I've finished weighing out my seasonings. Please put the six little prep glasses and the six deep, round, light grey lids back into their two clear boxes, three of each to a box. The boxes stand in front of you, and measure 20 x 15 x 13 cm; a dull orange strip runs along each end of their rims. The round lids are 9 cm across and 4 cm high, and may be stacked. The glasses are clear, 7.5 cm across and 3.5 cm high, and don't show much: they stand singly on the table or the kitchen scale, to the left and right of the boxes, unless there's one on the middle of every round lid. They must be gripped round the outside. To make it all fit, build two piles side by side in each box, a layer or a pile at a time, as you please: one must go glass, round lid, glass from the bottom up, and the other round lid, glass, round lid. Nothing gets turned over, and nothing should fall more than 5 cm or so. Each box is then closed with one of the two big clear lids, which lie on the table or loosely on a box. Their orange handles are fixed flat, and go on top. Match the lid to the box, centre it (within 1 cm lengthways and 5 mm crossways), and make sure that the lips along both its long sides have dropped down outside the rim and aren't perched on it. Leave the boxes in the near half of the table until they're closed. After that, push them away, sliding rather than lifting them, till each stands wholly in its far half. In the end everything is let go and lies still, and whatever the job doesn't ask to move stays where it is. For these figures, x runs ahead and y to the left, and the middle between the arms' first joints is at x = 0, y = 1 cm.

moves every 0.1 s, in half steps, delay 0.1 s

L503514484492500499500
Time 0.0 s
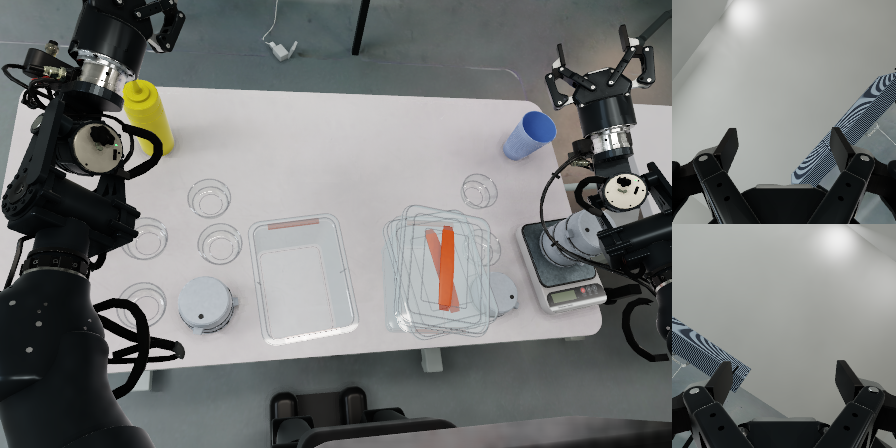C567 R626622391480476595582443503088e643623269 L459605382516474595437423490088e453611258

L506528468484498497500
L508540450478498496500
L510548443474498498500
L508544446476498498500
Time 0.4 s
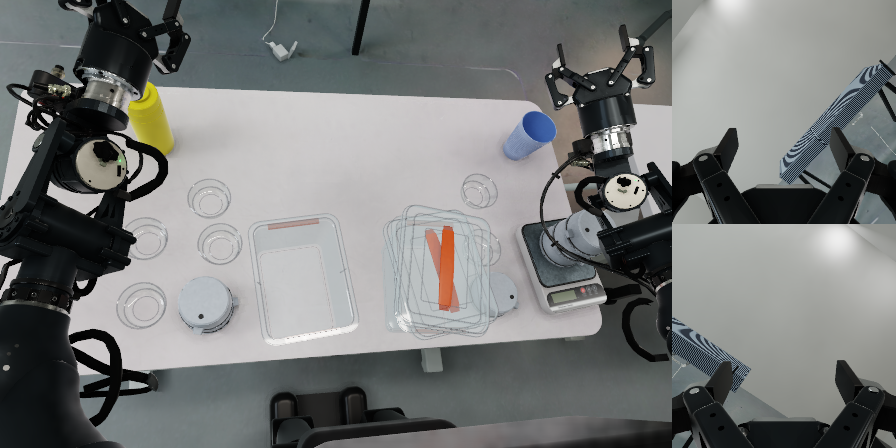C567 R626622391480476595582443503088e643623269 L461610375514486598435424498088e447612250

L508544446476498498500
L508546442474498498500
L508546442474498498500
L508544442474498498500
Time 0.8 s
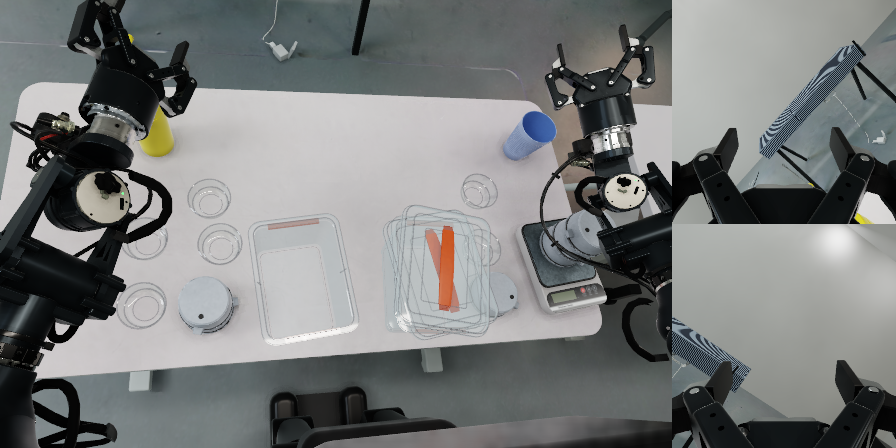C567 R626622391480476595582443503088e643623269 L463619364512503599433426511088e440612240

L510546441474498496500
L510544445474498496500
L510546445474498498500
L510544443474498498500
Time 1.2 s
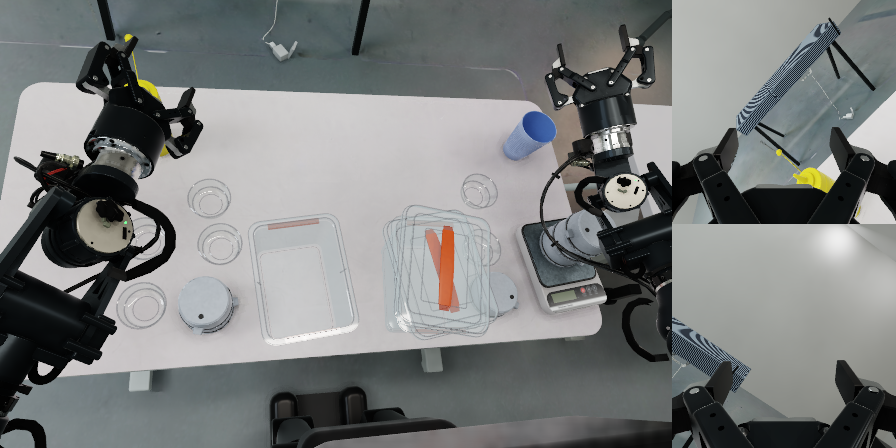C567 R626622391480476595582443503088e643623269 L465628353511522597431432523088e436610232

L510546445474498498500
L510544445474498498500
L512544443474498496500
L510542445474498496500
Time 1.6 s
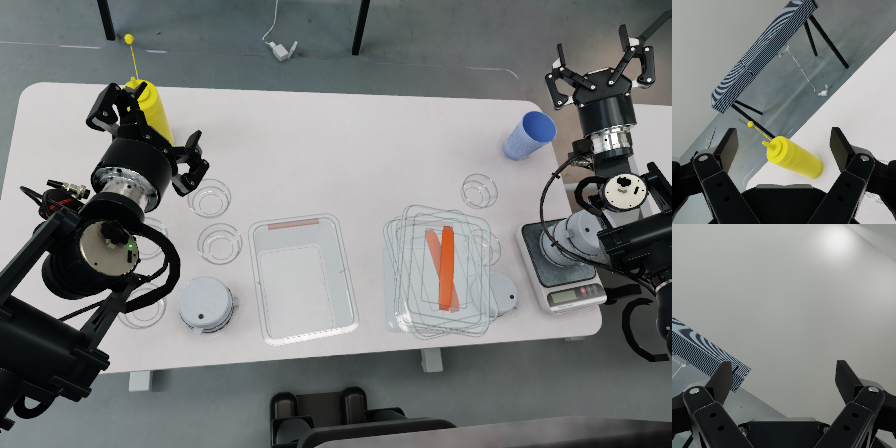C567 R626622391480476595582443503088e643623269 L467637342510539591429439534088e434608227

L510544445474498498500
L510544443474498498500
L512544445474498496500e488472493
L510544445474498496500e486468497
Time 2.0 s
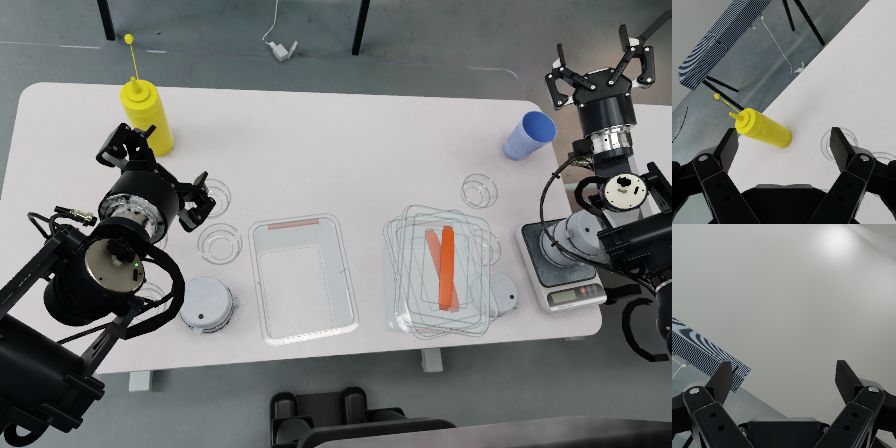C567 R626622391480476595582443503088e643623269 L470647330510556582426449544088e432606224

L506540446476498500500
L508538448476498498500
L512542445474498496500
L512544443474496498500e487452515
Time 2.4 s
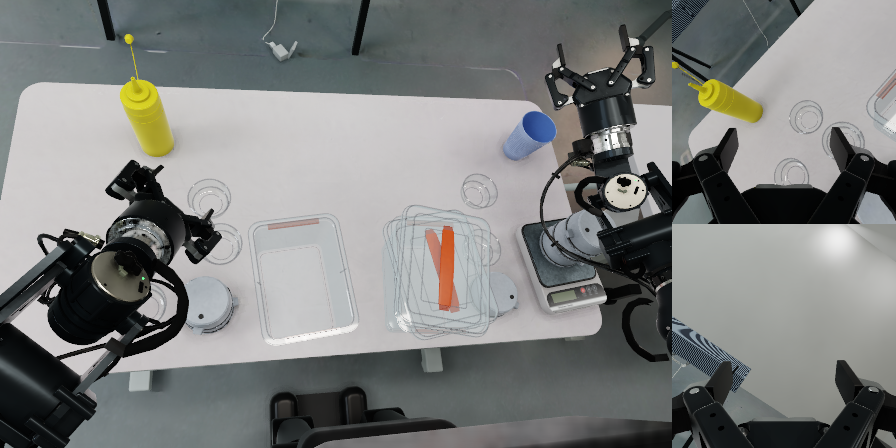C567 R626622391480476595582443503088e643623269 L472656319511570571424460551088e431601224

L506536448476498500500
L505532454478498500500
L508540450476498498500
L510538453478500498500
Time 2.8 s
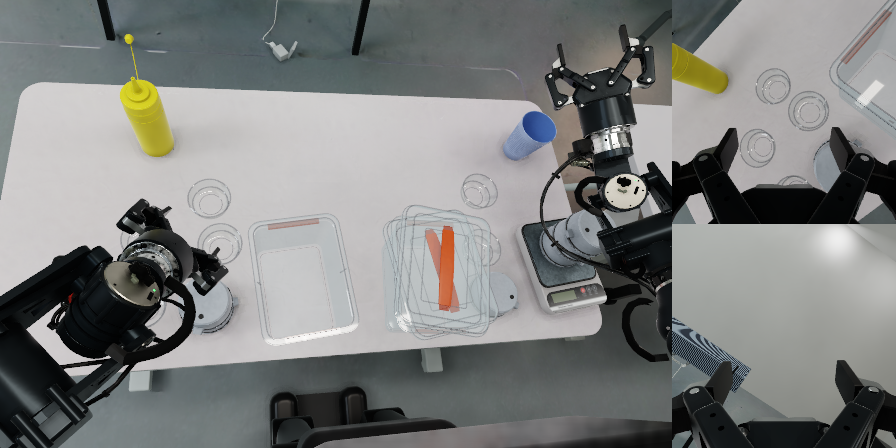C567 R626622391480476595582443503088e643623269 L475665307511582556422472556088e429594227

L507540456478498498500
L507546454474496498500
L507544458476498498500
L508542471480498497500
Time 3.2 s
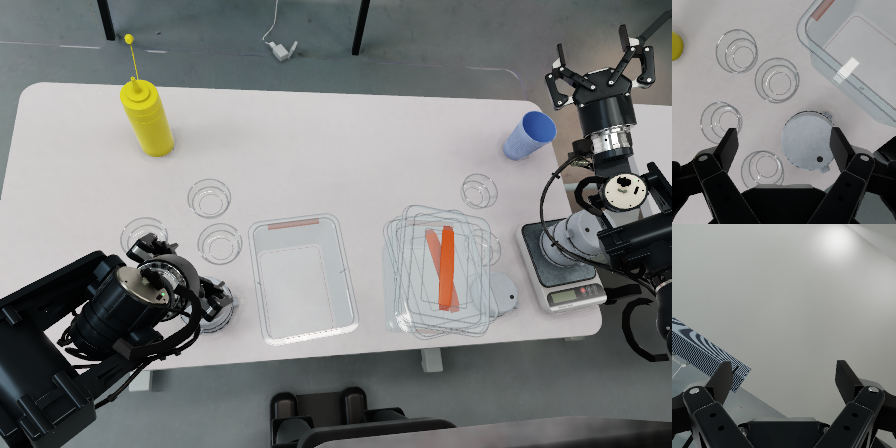C567 R626622391480476595582443503088e643623269 L477675296512591540421484559088e429591231

L508544475480498497500
L508540477482498499500
L507530484486500499500
L505520492492500499500
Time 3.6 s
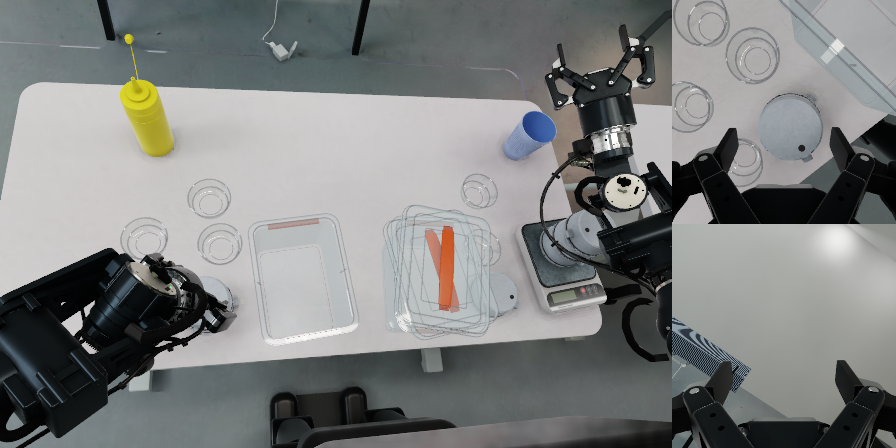C567 R626622391480476595582443503088e643623269 L478683290513595528419494559088e431592235

L502518496494500500500
L500520496e506490523
L500518498496500500500e506484525
L499510508
